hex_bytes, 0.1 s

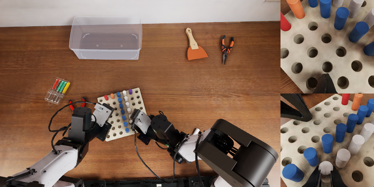R -23 759 170, -73 54 41, 50 1 87, 12. L -130 765 188, 34 76 55, 86 -1 -52, 0. Camera 794, 1 93 37, 100 -1 0

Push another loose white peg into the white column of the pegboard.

81C7FC8028018267F5BB7800800800800800800FFF
